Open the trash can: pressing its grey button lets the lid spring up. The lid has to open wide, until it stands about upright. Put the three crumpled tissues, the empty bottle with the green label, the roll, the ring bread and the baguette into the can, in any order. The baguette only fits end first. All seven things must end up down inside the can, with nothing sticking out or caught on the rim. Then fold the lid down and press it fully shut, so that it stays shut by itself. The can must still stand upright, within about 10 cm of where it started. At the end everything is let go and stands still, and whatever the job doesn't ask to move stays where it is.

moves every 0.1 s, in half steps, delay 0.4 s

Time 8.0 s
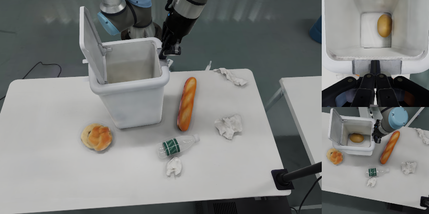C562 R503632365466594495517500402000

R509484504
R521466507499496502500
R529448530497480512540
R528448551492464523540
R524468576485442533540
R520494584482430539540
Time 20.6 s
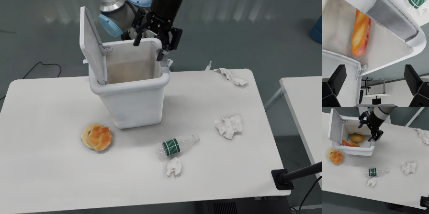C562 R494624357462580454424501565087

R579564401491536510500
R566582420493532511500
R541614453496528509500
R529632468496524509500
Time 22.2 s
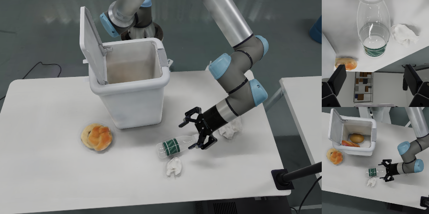C562 R524693319431568473464501593087

R501516502
R501532502
R501542502
R501538502499502502500
R501534502
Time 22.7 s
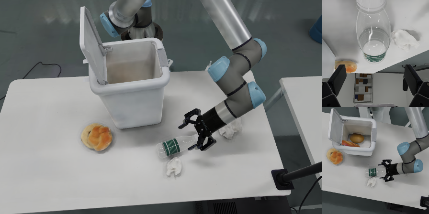C562 R524696319431568473464501593087

R502532501
R502528499
R500530500
R500528500
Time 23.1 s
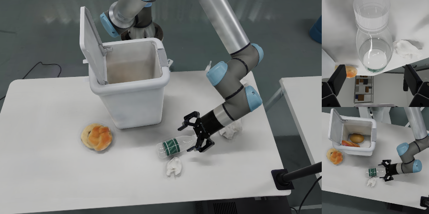C562 R524702319431567473465501594087

R502526501
R502514499500498500460
R502506501500498500460
R500500500500500500460
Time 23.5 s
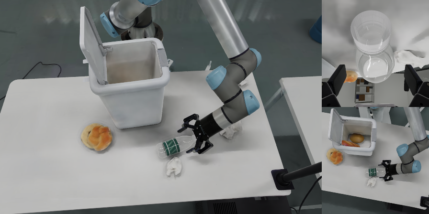C562 R524708319431567474465501594087

R500498500500500500460
R502496499498500499460
R502498499500500500460
R501496498500500500460
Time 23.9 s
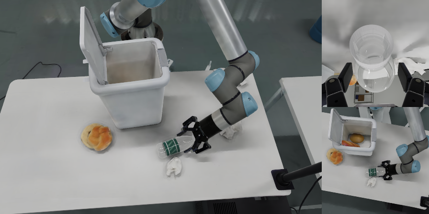C562 R524711319431567473464501593064

R502496501500500500460
hold
hold
hold
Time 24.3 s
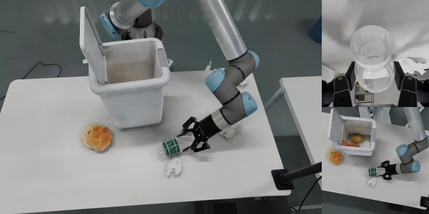C562 R524711319431567473465501594057

hold
R501478498
R501460498
R501420498501504498490
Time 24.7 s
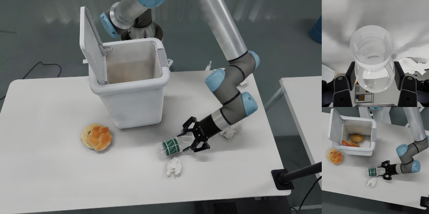C562 R524711319431567473465501594057

R502394499501510496490
R505364497504532486490
R507354496505550481490
R513358491503572472490
R515376491500582469490
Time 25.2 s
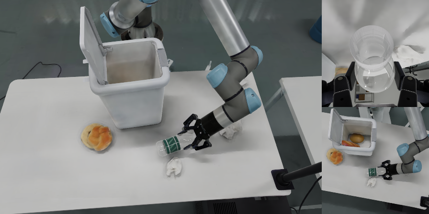C562 R525701319431567474466501594057

R517396492496588466490
R517406492492588467490
R515410491487586470490
R513410491485588471490
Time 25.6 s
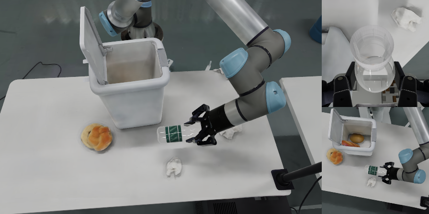C562 R527676318436577498499501600057

R507408496480586474490
R505408497477588476490
R497404503474586481490
R492396506472588482490
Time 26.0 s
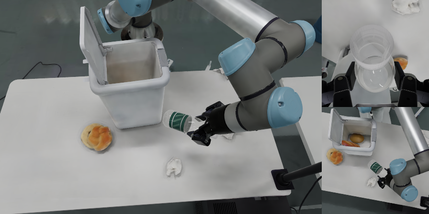C562 R530657317460589523552502585057

R480396515468586488490
R472394522467588491490
R453390537468586498490
R440386547468586502490
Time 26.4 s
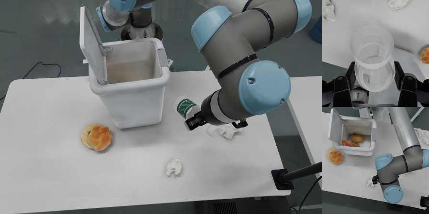C562 R531640316487596524590501545057

R419394564472574505490
R411404572476564506490
R400422584484544506490
R395430586488534505490
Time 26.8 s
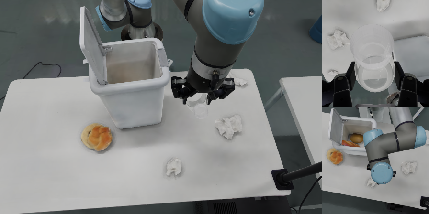C562 R525621321500600506600501491057

R387444593493522504490
R387448595495518503490
R395468586495514503490
R405480579497512503490
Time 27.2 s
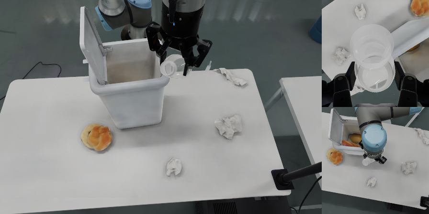C562 R508604335496600493589500455057

R431526559498510501490
R448556542498508501490
R474602520
R487620509
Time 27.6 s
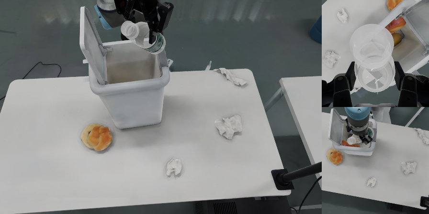C562 R489596351493599490584500445057

R498638501
R500638500
R500638500
R500638500
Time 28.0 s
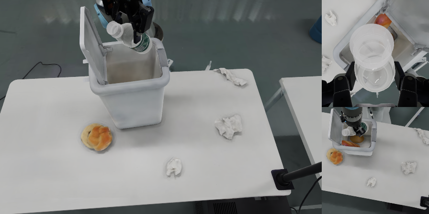C562 R480607358491599488581500441057

R500638500
R500638500
R500638500
R500638500
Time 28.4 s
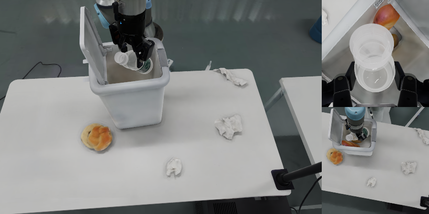C562 R480636358491599488581500441057

R500626500
R500612500
R500580500
R500556500
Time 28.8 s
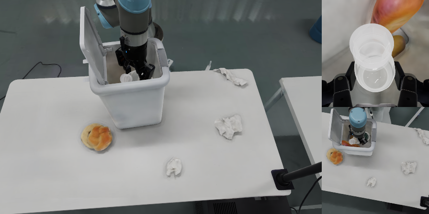C562 R480658358491599488581500441057

R500538500
R500536500
R500532500
R500530500
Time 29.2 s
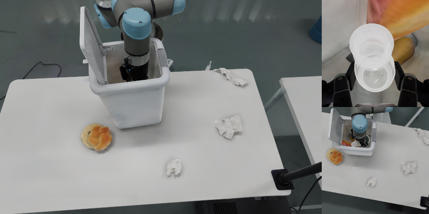C562 R480676358491599488581500441057

R500518500502500501517
R500510500502500501517
R500502500500500500517
R500500500500500500514
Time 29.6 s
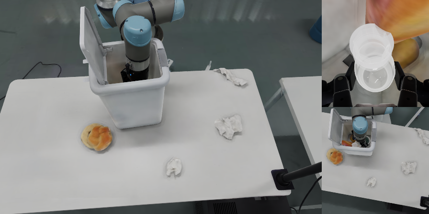C562 R480682358491599488581500441057

hold
hold
hold
hold
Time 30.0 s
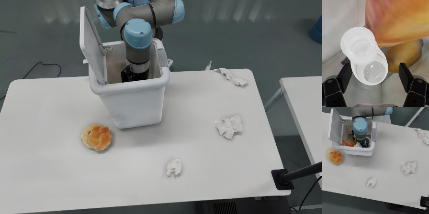C562 R480684358491599488581500441073

R500482500
R500462500
R500422500
R500396500
R500372500
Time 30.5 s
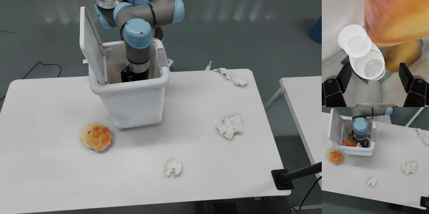C562 R480683358491599489581501441073

R500366500
R500362500
R500360500
R502362501
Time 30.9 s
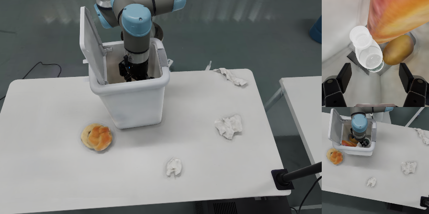C562 R480669358491599489581501441073

R504362499
R530384497498500501490
R552404497495500503490
R597446494493500504491
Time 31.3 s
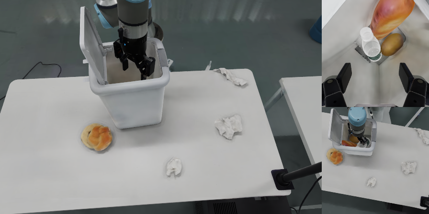C562 R480644358491599489581501441073

R620468492490502506500
R645498490487502509500
R647508490487502511500
R649530489487502511500
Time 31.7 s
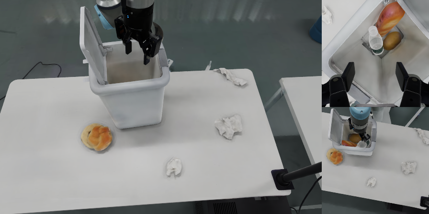C562 R487624358490599487581500441064

R648540489487502509500
R642558487485502511500
R637568488485502511500
R629582488485502511500
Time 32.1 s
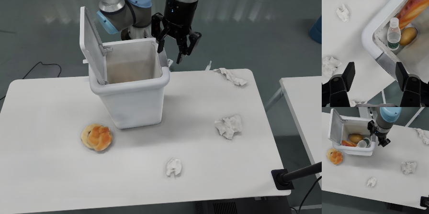C562 R512623356484597480580500440064

R625590489487502511500
R617600489486502513500
R610606489486504513500
R604612490485504511500
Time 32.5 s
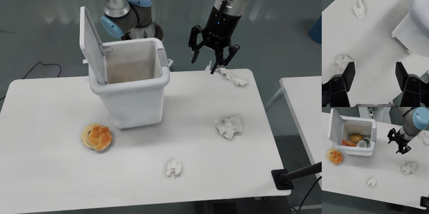C562 R538633354478593471579500439064

R600618491487502511500
R596622490487502511500
R594622489487502511500
R587624490487502509500
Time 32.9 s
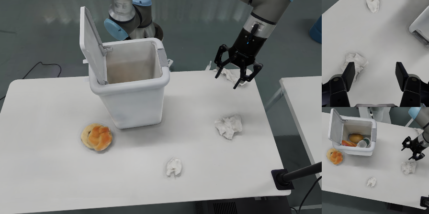C562 R559650352471588463578500438064

R581630490487502509500
R555626494492502508500
R536618495495502505500
R515586498
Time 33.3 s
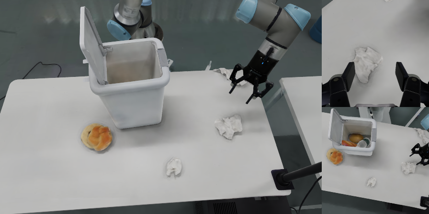C562 R577672350464583456577500437064

R506564500
R499528502
R499514502
hold
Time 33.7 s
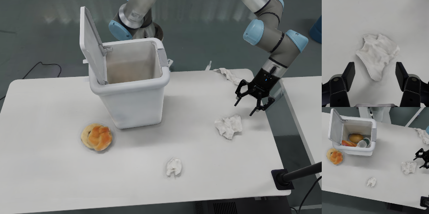C562 R586694349461579453577500436064

hold
hold
R498518501
R498532501
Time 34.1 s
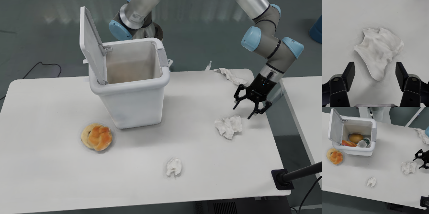C562 R587699349461579453577500436064

R498542501
R498540499
R498536499
R498532499
R498528499
R500528500
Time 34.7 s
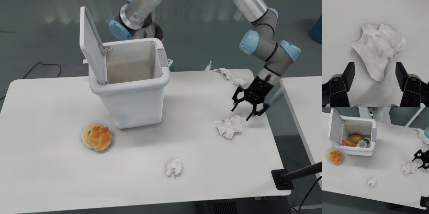C562 R587705349461579453577500436064

R500528500
R498526499
R498516499500498500460
R498508499500498500460
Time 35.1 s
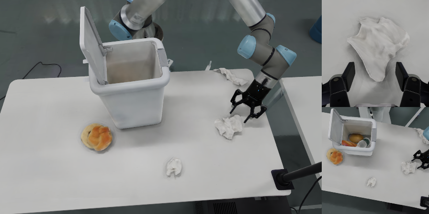C562 R587710349461579453577500436064

R500502500500500500460
R500500500500500500460
R500498500500500500468
R500500500500500500476
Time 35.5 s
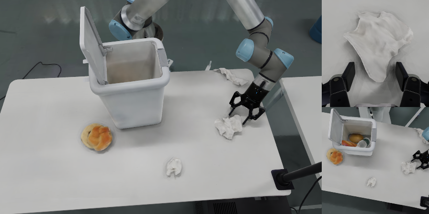C562 R587714349461579452577500436056

R500500500500500500477
R500498500500500500477
R500500500500500500477
hold
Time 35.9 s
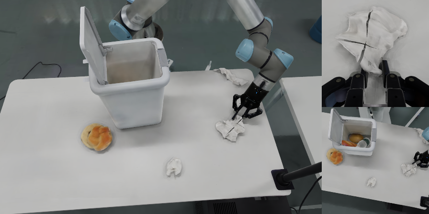C562 R587714349461579452577500436023

hold
R500480500
R500460500
R496416501501506498490
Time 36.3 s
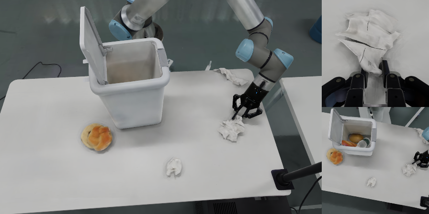C562 R587714349461579452577500436023

R491390502501512498490
R466366504506536493490
R445362504509558490490
R424360507510580484490
R419364508508588484490
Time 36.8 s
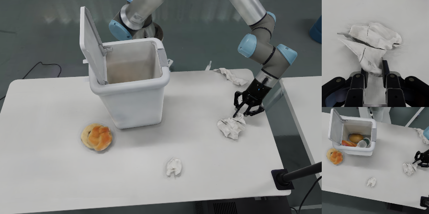C562 R586705349460579453576500435023

R415368509507592481490
R417368510503592480490
R417368510499590479490
R417366510497590479490
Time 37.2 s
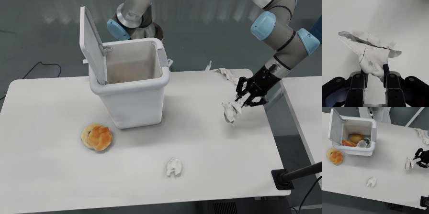C562 R576681351451584475546500411023

R417366508495592478490
R417366508495592480490
R416368507490592481490
R414370507488590482490
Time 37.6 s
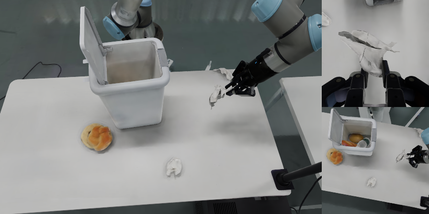C562 R561657353456590504490500400023

R407374507485592486490
R403376508485592488490
R395384508482592491490
R388390508481590493490
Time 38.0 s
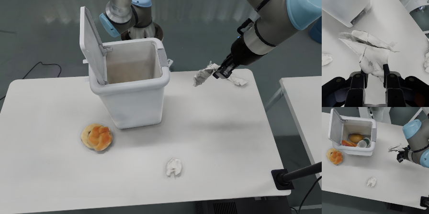C562 R546633354475595521437500422023

R380402508481588495490
R374410509482584497490
R364428508484580500490
R355440508485576502490
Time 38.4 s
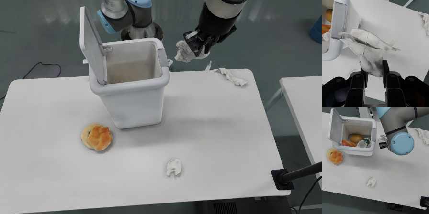C562 R528611356494598519405500470023

R355470510486566505490
R361490510488558505490
R393534507491542504490
R420562506493532502490
